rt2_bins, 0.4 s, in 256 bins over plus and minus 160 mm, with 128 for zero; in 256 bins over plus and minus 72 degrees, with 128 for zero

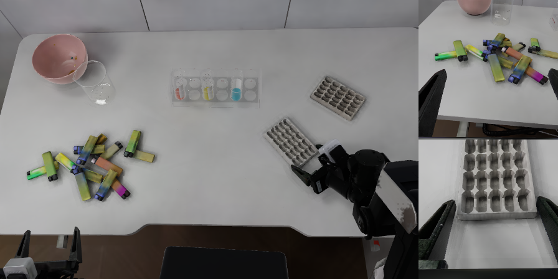R 329 -211 16, 67 54 -51, 63 -77 0, 78. L 116 340 122, 99 7 -8, 8 -100 6, 95. Camera 8 -15 868, 40 5 -92, 3 -100 -4

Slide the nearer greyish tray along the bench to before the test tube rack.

0 121 156 126 128 128 119 82 141 128 128 127 153 128 60
